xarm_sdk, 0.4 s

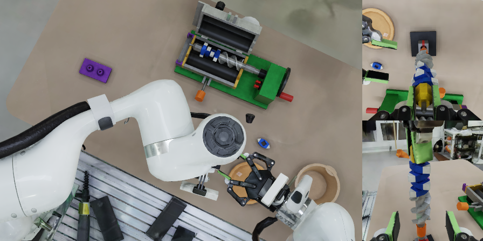R 346 -88 206, 18 97 -17, 98 -19 0, 60. L 354 -23 276, -1 0 -100, -18 98 0, 23. Camera 275 16 1325, 10 5 -99, 44 -90 0
right.set_servo_cartesian([345.8, -87.8, 206.0, -178.6, -80.1, 77.9])
right.set_gripper_position(585)
left.set_servo_cartesian([353.9, -23.4, 275.8, 179.9, -0.5, -169.9])
left.set_gripper_position(221)

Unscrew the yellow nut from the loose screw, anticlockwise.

right.set_servo_cartesian([345.5, -87.9, 206.0, -178.6, -80.1, 77.9])
left.set_servo_cartesian([354.3, -23.5, 257.3, 179.8, -0.6, -169.8])
left.set_gripper_position(0)
